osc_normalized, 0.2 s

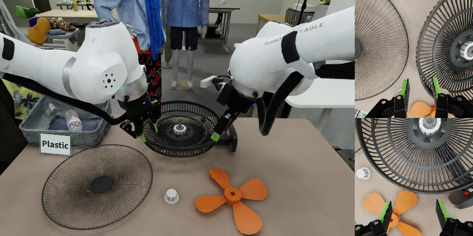R 495 -133 146, 6 32 -95, 84 -53 -13, 78. L 483 89 151, 19 -17 -97, 70 -66 25, 43. Camera -50 3 570, 83 0 -56, 1 -100 2

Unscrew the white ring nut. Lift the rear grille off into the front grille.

[0.114, 0.128, 0.008, -0.070, 0.064, -0.185, -0.62, 0.030, 0.021, -0.027, -0.023, -0.023, 0.070, 0.03]
